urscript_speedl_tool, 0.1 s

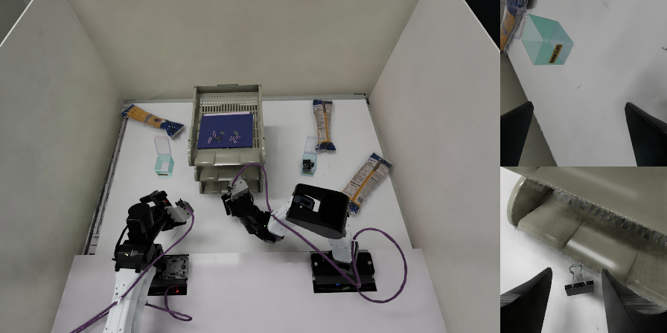R -81 919 412, -50 27 82, 86 3 51, 46. L -307 879 371, 20 46 86, 43 75 -50, 85. Camera 968, -1 86 50, 100 1 0

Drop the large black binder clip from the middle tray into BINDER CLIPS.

speedl(in_tool([0.000, 0.000, 0.000, 0.00, 0.00, 0.00]), a=5) # right
rq_move(117) # right
speedl(in_tool([0.000, 0.000, 0.000, 0.00, 0.00, 0.00]), a=5) # left
rq_move(0) # left
